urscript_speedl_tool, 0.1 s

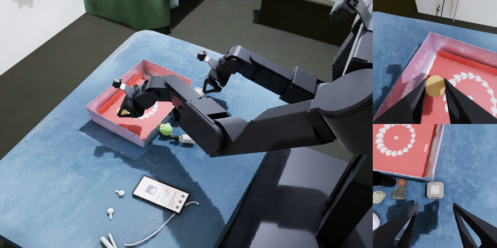R 85 864 968, -48 86 19, 37 1 93, 68. L -215 867 838, -71 69 10, 16 1 99, 36. Camera 928, 0 74 67, 100 0 0

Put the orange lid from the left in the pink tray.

speedl(in_tool([0.000, 0.000, 0.000, 0.00, 0.00, 0.00]), a=5) # right
rq_move(80) # right
speedl(in_tool([-0.043, 0.008, 0.079, -0.04, 0.04, 0.02]), a=5) # left
rq_move(189) # left
